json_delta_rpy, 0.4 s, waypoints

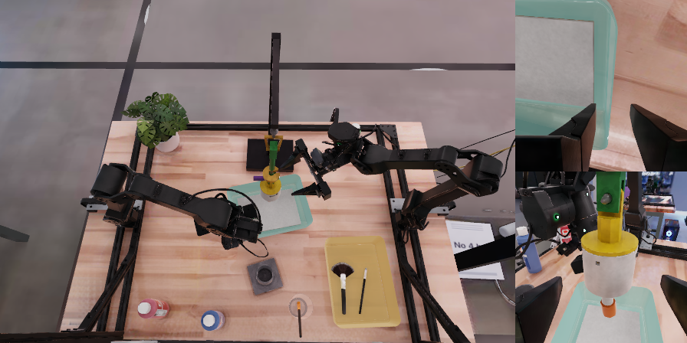R 55 -62 225, -39 90 -19, 92 39 0, 79. L -12 112 88, 37 -4 -93, -22 97 -13, 27. Camera -296 12 1025, 43 2 -90, 1 -100 -1

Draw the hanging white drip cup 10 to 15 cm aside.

{"right": {"position": {"x": -21.2, "y": -7.8, "z": -4.3}, "rotation": {"roll": 2.1, "pitch": 1.4, "yaw": -24.3}}, "left": {"grip": 0.35}}
